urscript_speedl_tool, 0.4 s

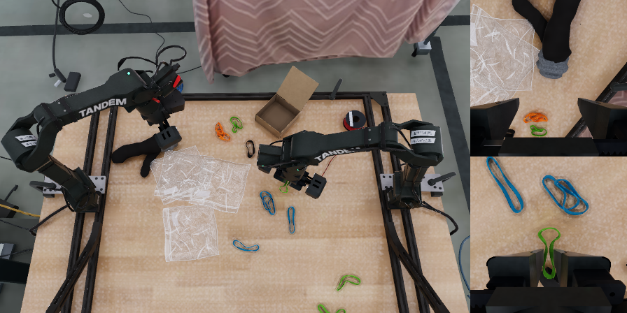R 152 987 325, -1 100 0, -87 -1 49, 12. L -205 900 469, 12 99 11, -46 -4 89, 79. Camera 1043, 0 92 38, 100 0 0

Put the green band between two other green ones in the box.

speedl(in_tool([-0.213, 0.259, -0.039, -0.22, -0.01, 0.44]), a=5) # right
rq_move(255) # right
speedl(in_tool([0.000, 0.000, 0.000, 0.00, 0.00, 0.00]), a=5) # left
rq_move(0) # left
